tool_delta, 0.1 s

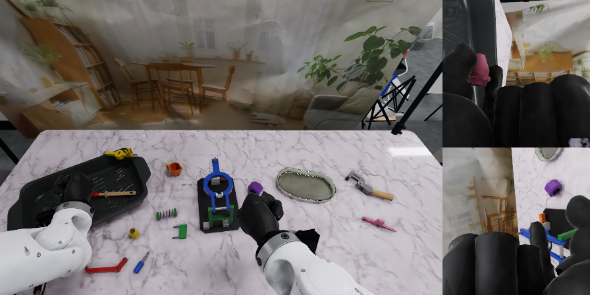R 107 502 262, 40 80 45, 57 16 -80, 35, tips -22 -125 188, -6 -175 198, -24 -135 99, -2 -129 88, 10 -129 84. L -446 601 375, -71 67 21, 1 -29 96, 20, tips -11 140 196, 0 163 186, -23 135 90, -9 132 79, 7 126 76. Camera 705, 0 73 68, 100 -1 0

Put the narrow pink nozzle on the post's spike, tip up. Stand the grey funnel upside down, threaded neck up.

R498471491496487511501 L482495472490512505482t500500500i500500500
